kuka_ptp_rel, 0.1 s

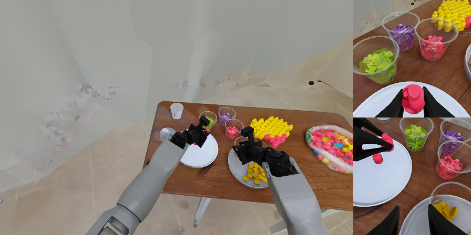R joints 8 -15 1 110 3 -47 24, 558 -221 163, 72 28 -63, 39 -92 4, 33. L joints 22 9 -36 -71 8 18 23, 676 -108 110, 55 -70 -44, -79 -61 -2, 22. Torso joints -205. Base. Camera 157 58 819, 66 -2 -75, -2 -100 0

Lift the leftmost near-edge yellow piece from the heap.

R: PTP_REL {A1 2.11, A2 2.56, A3 -1.36, A4 1.10, A5 0.40, A6 0.70, A7 -2.98}
R: GRIP(34.5)
L: PTP_REL {A1 -1.35, A2 -1.42, A3 0.93, A4 0.00, A5 -0.19, A6 0.16, A7 -3.89}
L: GRIP(18.2)
